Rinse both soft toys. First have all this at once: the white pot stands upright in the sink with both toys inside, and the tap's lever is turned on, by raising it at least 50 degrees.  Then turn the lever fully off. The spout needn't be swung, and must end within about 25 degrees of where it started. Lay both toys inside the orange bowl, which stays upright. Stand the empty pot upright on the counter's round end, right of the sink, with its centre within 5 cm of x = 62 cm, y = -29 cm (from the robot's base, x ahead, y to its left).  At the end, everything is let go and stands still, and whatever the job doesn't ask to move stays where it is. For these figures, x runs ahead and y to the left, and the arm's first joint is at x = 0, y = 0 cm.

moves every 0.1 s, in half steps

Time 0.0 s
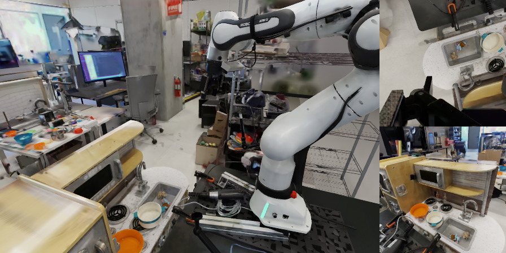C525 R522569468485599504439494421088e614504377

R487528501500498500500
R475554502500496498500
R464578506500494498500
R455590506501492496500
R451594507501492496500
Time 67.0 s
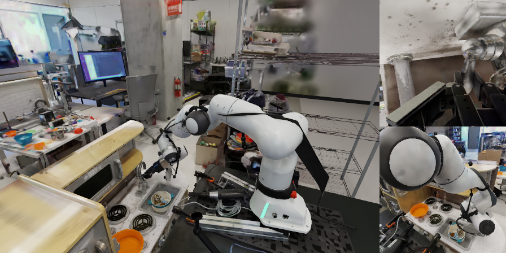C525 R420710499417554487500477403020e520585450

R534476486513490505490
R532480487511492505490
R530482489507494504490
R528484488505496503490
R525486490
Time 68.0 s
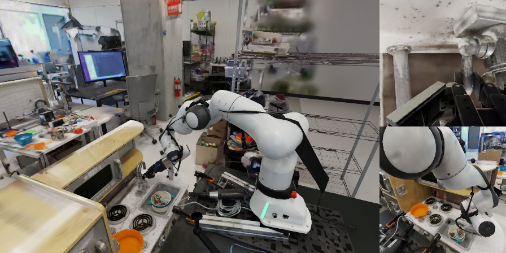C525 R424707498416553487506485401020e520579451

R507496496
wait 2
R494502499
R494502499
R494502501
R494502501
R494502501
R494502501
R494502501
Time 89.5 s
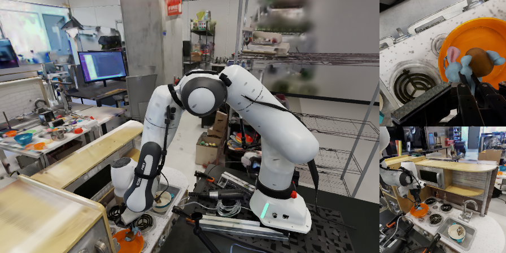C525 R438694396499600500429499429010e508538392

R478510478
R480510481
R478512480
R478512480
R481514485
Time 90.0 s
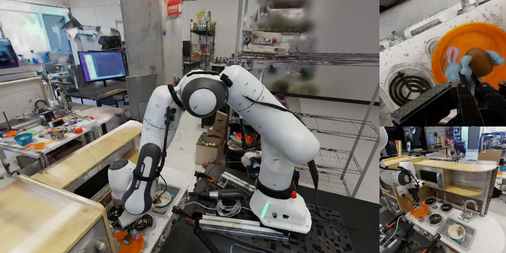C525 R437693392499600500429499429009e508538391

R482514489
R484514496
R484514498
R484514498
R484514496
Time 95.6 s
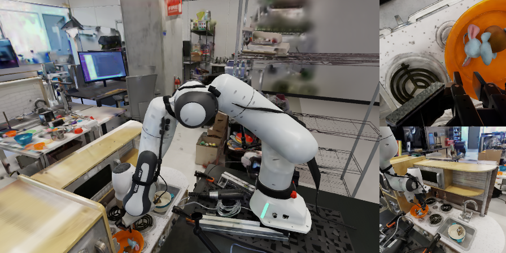C525 R435704404499600501431500428023e504548396

R535486578506492499540
R536486589508492500538
R531486575506492499529
R531484577506492499520
R530484581506492499511
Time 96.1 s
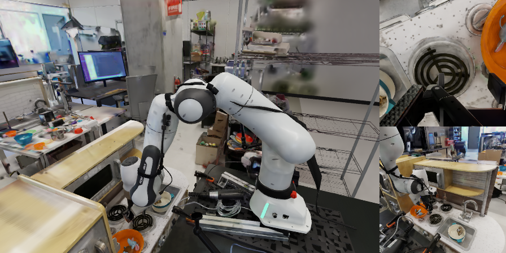C525 R439705418499600503433501426061e505547402

R532484590508492500500
R529484575506494499500
R529484577506492499500
R530484579506492499500
R532484590506492499500
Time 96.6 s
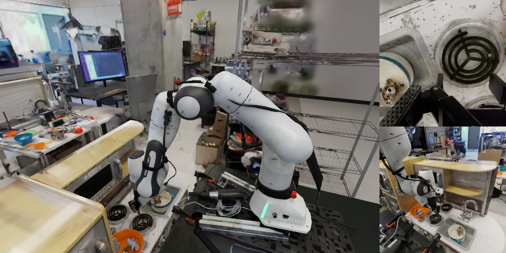C525 R442705433498600506435503424063e506547409

R528484573506492499500
R529484575506492501500
R528486579506492501500
R530486588506492499500
R528488573506494499500
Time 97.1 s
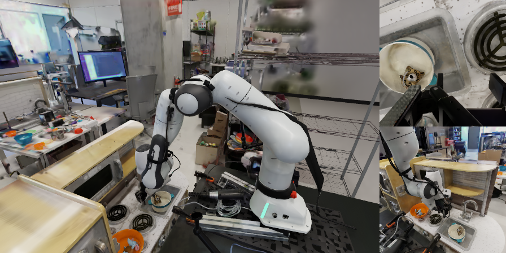C525 R446704448497600508437504422063e507547417

R527488574506492499500
R524490578506492499500
R525490584506492499500
R519492575506492499500
R516492570506492499500
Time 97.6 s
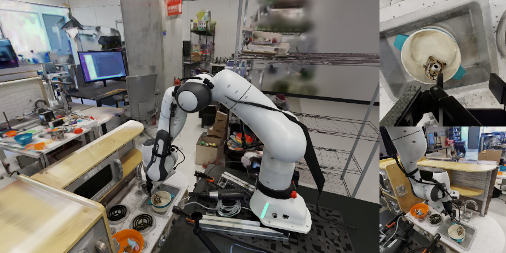C525 R450703462496599510440505420063e510547423

R510494560506494499500
R508496551506494501500
R507498547506494501500
R507500541506494499500
R506502536504494499500
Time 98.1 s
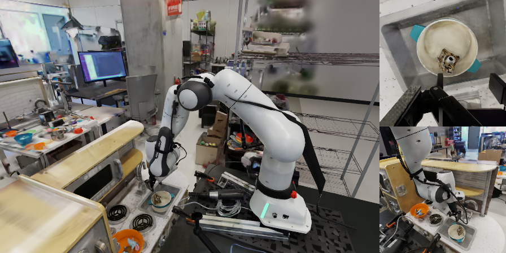C525 R452702470495599511441506419063e511547427

R505502532504494499500
R503504530504496499500
R504506528504496499500
R504506528504496499500
R503506523504496499500
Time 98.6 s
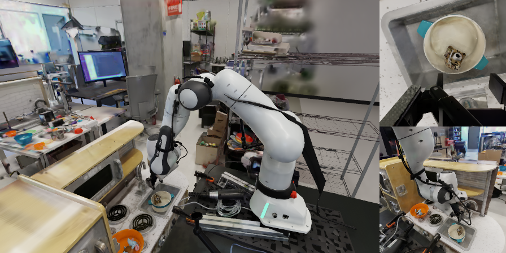C525 R453702473495599512442507419063e512547429

R502506519
R501504515
R501504513
R502504511
R500504508
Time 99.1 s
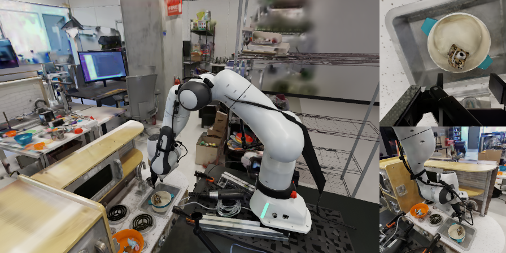C525 R453703475495599513443508418063e512548430

R499502504
hold
hold
hold
hold
R501528504495508505488
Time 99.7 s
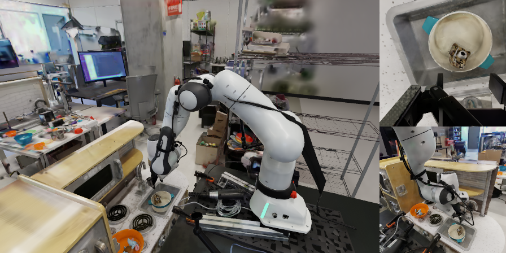C525 R453703475495599513443508418061e512550431

R502558511489514512488
R501574515486516515492
R496588516486516515500
R490592516487514513500
R481590510489508510500
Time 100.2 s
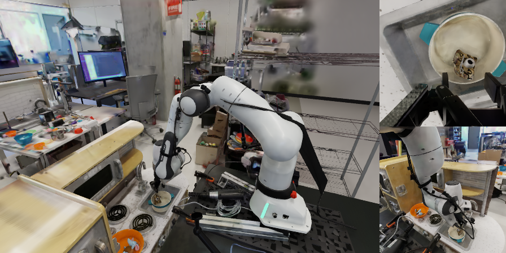C525 R455716478491599509436501423051e513559438

R474584504492504508500
R473564500494502507500
R474554498497500505500
R476544498497500505500
R479538501
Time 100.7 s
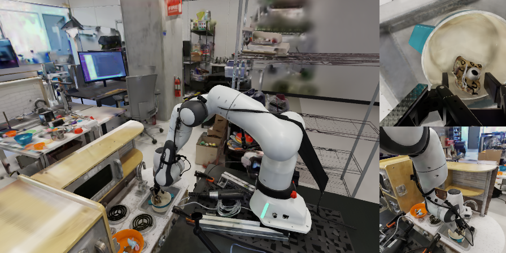C525 R453727479489599507435499424051e513571441

R482532500
R484528500
R486524499
R486520499
R488518497
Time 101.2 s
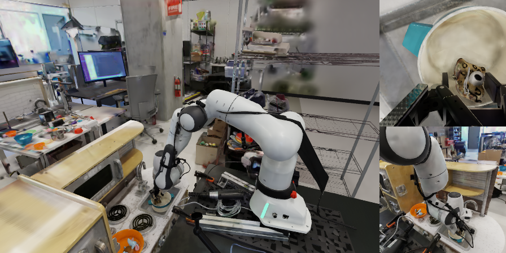C525 R452732479489599508435499424051e513576441

R488518497
R488516497
R489512495
R491508496
R491504496
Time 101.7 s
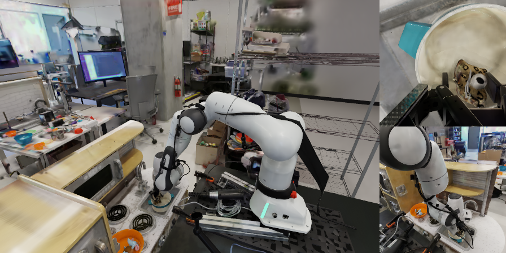C525 R451734480488599508435498424051e513579441

R493500494
R493500494
R493500494
R495500495
hold
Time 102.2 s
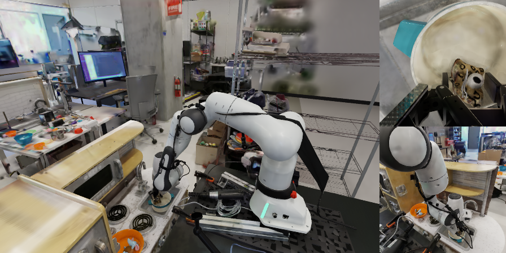C525 R450734479487599507435497424051e513579441

hold
hold
hold
hold
hold
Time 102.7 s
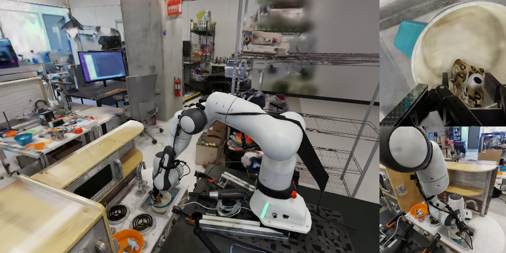C525 R450735479487599506435496424051e513579442

hold
hold
hold
R500500500500500500460
R500500500500500500460
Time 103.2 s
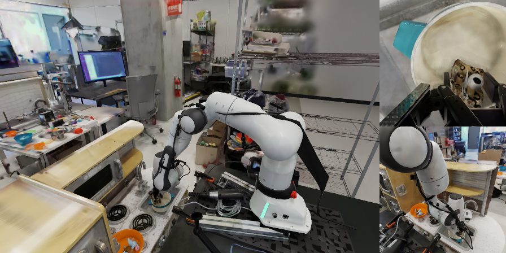C525 R450735479487599506435496424043e513579442

R500500500500500500460
R500500500500500500461
R500500500500500500464
R500500500500500500464
R500500500500500500464
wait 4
R504462499
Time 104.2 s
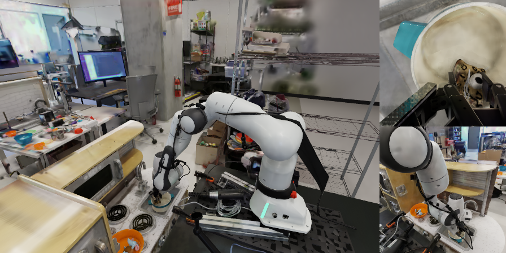C525 R450735479487599506435496424036e513578442

R509424496
R514382495
R519350490499498498490
R519340463497494497490
R520342435495490497490
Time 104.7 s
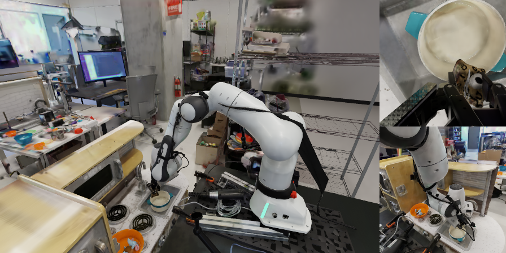C525 R448718479486599506436496423036e514565441

R519376406493488496490
R520410392493488496490
R519438387495488495490
R522460417497490495490
R517466420499492496490
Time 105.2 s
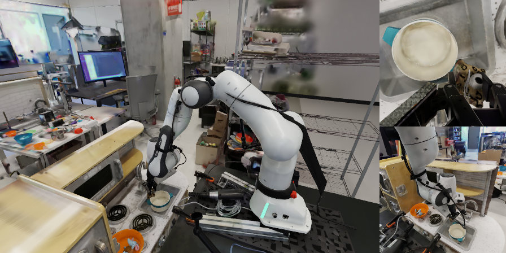C525 R446706463486599501442493419036e514550436

R511466420499494498490
R505462411499494498490
R507464430
R504464425500498500490
R502464422498496500490
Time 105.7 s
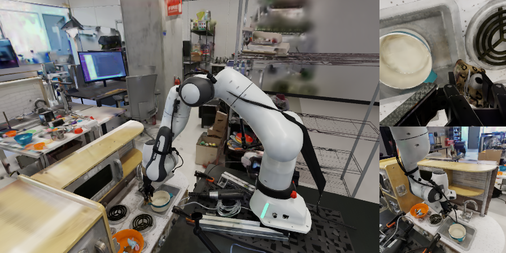C525 R444703449487599498447491415036e513547430

R499462411498496500490
R502466433
R500468430500498500490
R497468425500498500490
R492470414498496500490
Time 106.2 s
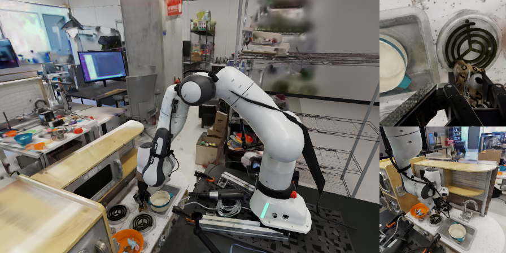C525 R441701435487599495452489413036e511544424

R496472431
R494474431
R491474428500500498490
R485474418499498498490
R491476436
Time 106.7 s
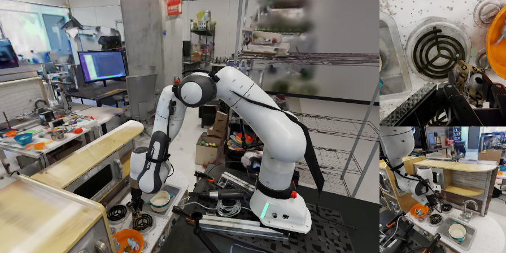C525 R436699420487599493455488411036e509544418

R483478436
R476482437500500498490
R469482431500500498490
R475486442
R476490447500500500490
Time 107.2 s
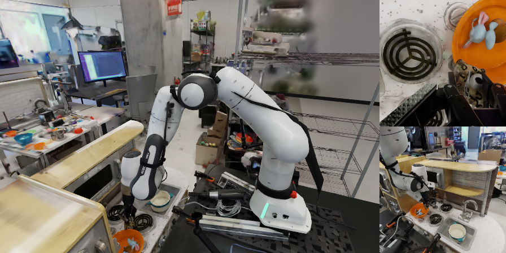C525 R431697408487599491458487410036e508543412

R480494456
R482496463500502498490
R483500467
R484502471500502498490
R487502476
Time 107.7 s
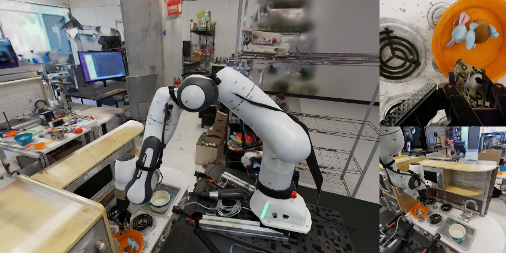C525 R428696401488599491460487409036e507544408

R488504481
R490504483
R490502483500504500490
R490502481
R493502486
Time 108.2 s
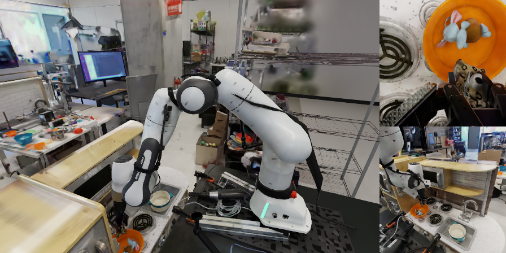C525 R426696398488599490461486409036e506545407

R496502491
R499502496
hold
hold
hold
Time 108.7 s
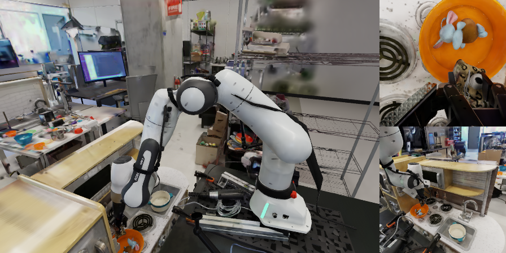C525 R426696397488599490459486410036e506545406

hold
hold
R501500504
hold
hold
